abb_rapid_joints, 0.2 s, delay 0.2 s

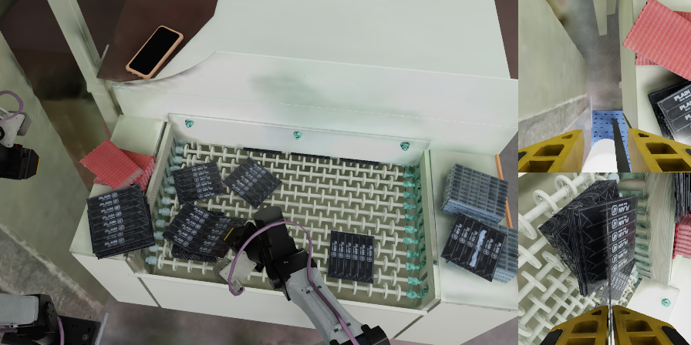R joints 33 69 35 -9 -23 -113, 241 -78 245, 35 70 -62, 23 58 78, 2. L joints 14 77 97 -83 6 12, 273 361 418, 44 1 -90, 0 -100 -1, 29. Camera -147 -201 1213, 51 8 -86, 15 -99 0
T_ROB_R: MoveAbsJ [32.6,69.1,35.2,-8.8,-23.3,-113.3], vmax, fine, tool0;
T_ROB_R: g_MoveTo 2.3;
T_ROB_L: MoveAbsJ [13.7,77.3,96.7,-83.4,5.6,12.4], vmax, fine, tool0;
T_ROB_L: g_MoveTo 29.0;

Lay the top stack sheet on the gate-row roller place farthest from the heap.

T_ROB_R: MoveAbsJ [31.9,67.7,36.4,-11.5,-25.7,-113.9], vmax, fine, tool0;
T_ROB_R: g_MoveTo 0.0;
T_ROB_L: g_MoveTo 29.6;
